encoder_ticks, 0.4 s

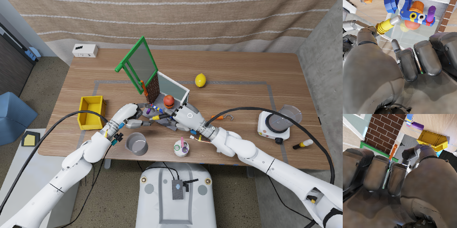R joints -34 -58 -61 -111 -49 5 -30, 461 40 170, 44 61 -66, -59 -36 -72, 17, tips -51 -149 234, -50 -174 235, -26 -143 137, -5 -145 133, 14 -152 126. L joints 71 57 16 -115 4 -10 4, 460 104 166, 9 -77 -63, 100 5 8, 37, tips -62 146 218, -61 193 219, -29 154 120, -8 155 117, 11 162 110. Camera 146 2 863, 42 2 -91, 2 -100 -2
1658,1385,1354,787,1488,2108,1702,17,-51,-149,234,-50,-174,235,-26,-143,137,-5,-145,133,14,-152,126,2857,2692,2227,745,2099,1929,2088,37,-62,146,218,-61,193,219,-29,154,120,-8,155,117,11,162,110

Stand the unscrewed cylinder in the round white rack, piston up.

1658,1385,1354,787,1488,2108,1702,7,-51,-149,234,-50,-174,235,-26,-143,137,-5,-145,133,14,-152,125,2836,2669,2256,752,2119,1940,2091,40,-62,146,218,-61,193,219,-29,154,120,-8,155,117,11,162,110
